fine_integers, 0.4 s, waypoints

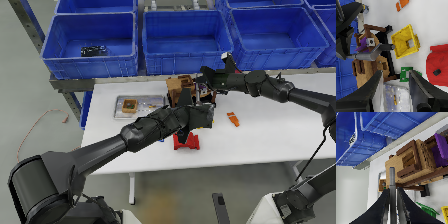R 411 -55 217, 65 58 -49, -1 -65 -76, 8. L 255 5 221, 59 -45 -67, -70 14 -70, 30. Camera -137 126 733, 62 -7 -78, -11 -99 0
41073,-5454,21687,-21595,3797,-7957,790,25461,492,22098,-15456,21794,-11318,2981

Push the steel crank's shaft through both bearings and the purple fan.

42011,-5633,22572,-21453,3844,-8381,0,26932,-357,23736,-22516,17999,-16083,3228
